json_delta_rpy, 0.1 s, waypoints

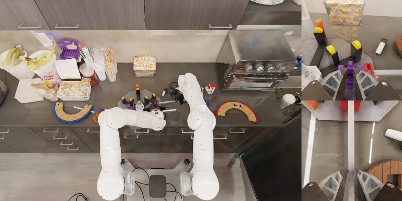R 595 -146 57, 4 17 -98, 99 12 6, 10. L 567 19 70, 81 10 -57, 12 -99 -1, 8. Camera -111 26 1234, 51 1 -86, 1 -100 -1

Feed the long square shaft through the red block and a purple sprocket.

{"right": {"position": {"x": -0.2, "y": 2.7, "z": -0.5}, "rotation": {"roll": 0.5, "pitch": -1.3, "yaw": 0.1}, "grip": 0.08}, "left": {"position": {"x": 0.0, "y": -0.1, "z": -0.3}, "rotation": {"roll": 0.2, "pitch": 0.2, "yaw": 0.1}, "grip": 0.00}}
